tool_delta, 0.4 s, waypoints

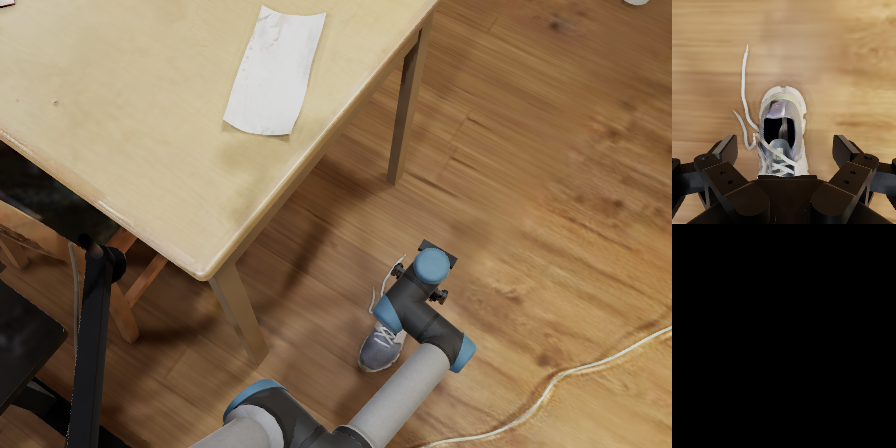R 203 1573 531, 0 99 16, 85 8 -52, 85. Camera 1776, 0 91 41, 100 0 0

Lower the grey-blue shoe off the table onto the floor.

done
